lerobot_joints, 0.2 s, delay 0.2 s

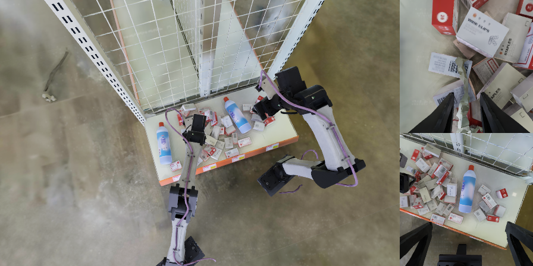R joints -12 75 90 -79 -6 -11, 274 -349 316, 45 1 -89, 1 -100 -1, 90. L joints -48 147 129 -54 -11 -28, 410 -87 57, 36 -10 -93, -30 -95 -1, 30. Camera 145 73 1075, 23 -18 -95, -62 -79 0
{"right_j1.pos": -11.9, "right_j2.pos": 74.8, "right_j3.pos": 90.4, "right_j4.pos": -79.4, "right_j5.pos": -6.2, "right_j6.pos": -10.9, "right_grip.pos": 100, "left_j1.pos": -47.6, "left_j2.pos": 146.5, "left_j3.pos": 129.2, "left_j4.pos": -53.6, "left_j5.pos": -11.3, "left_j6.pos": -28.1, "left_grip.pos": 34}

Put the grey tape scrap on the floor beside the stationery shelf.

{"right_j1.pos": -11.9, "right_j2.pos": 74.8, "right_j3.pos": 90.4, "right_j4.pos": -79.4, "right_j5.pos": -6.2, "right_j6.pos": -10.9, "right_grip.pos": 100, "left_j1.pos": -47.4, "left_j2.pos": 146.3, "left_j3.pos": 127.3, "left_j4.pos": -52.4, "left_j5.pos": -10.6, "left_j6.pos": -27.2, "left_grip.pos": 33}
